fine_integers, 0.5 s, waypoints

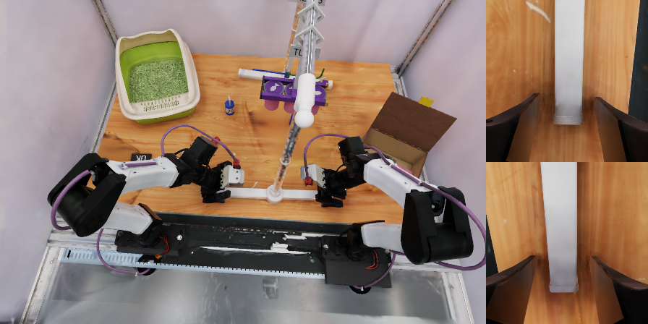R 166 -219 21, 0 50 -87, 100 2 1, 58. L 158 99 25, 3 -67 -74, -100 -3 -2, 62. Camera -193 27 921, 46 2 -89, 6 -100 1
16588,-21888,2137,-19095,-19519,-5139,5834,15814,9880,2462,18264,-17815,7189,6169

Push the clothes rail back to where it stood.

16590,-21923,2081,-19107,-19529,-5134,1802,15698,9868,2452,18266,-17778,7113,2104
